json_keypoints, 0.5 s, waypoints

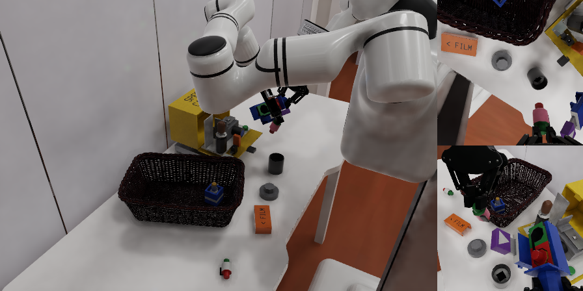R 291 -153 186, 34 55 -77, 90 -44 9, 28. L 247 -7 224, -23 -43 -88, 68 -72 17, 12. Camera -50 783 731, 42 -70 -58, -86 -51 0
{"right": {"points": [250.1, -218.9, 277.7, 269.4, -142.9, 183.7, 312.4, -163.8, 187.9]}, "left": {"points": [274.1, 44.1, 328.6, 257.9, -18.6, 226.3, 236.2, 4.4, 220.7]}}

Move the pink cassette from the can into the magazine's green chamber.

{"right": {"points": [250.1, -218.8, 277.7, 281.9, -148.9, 185.0, 299.8, -157.6, 186.7]}, "left": {"points": [277.9, 18.7, 366.3, 258.6, -24.0, 255.4, 251.4, -5.7, 251.4]}}
